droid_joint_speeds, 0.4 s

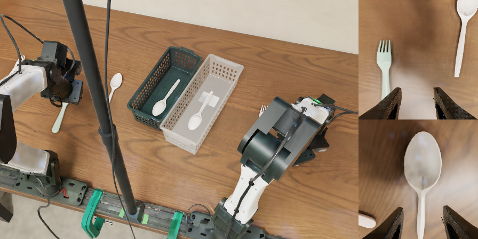R joints -27 99 58 -49 -1 29, 255 -382 41, 1 0 -100, -84 -55 -1, 43. L joints 7 72 41 -36 2 2, 270 285 88, 39 3 -92, 11 -99 1, 37. Camera -278 -197 977, 52 14 -84, 26 -97 0

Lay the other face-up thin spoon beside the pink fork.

[-0.01, 0.08, -0.08, 0.16, 0.00, 0.04, 0.55, 0.28, 0.53, 0.62, -0.72, -0.06, 0.22, 0.59]
